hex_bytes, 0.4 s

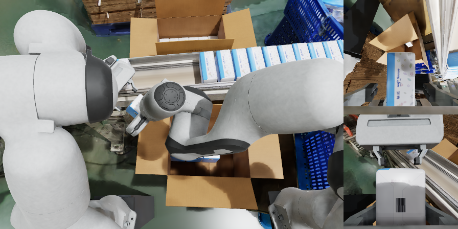R -107 727 281, -32 92 23, 60 1 80, 47. L -185 747 338, 74 41 -53, 58 -1 81, 77. Camera 906, -3 94 35, 100 3 0

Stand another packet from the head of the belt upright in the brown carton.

56D77E8267487159E36E986B8B368B8F6A1C9A900B
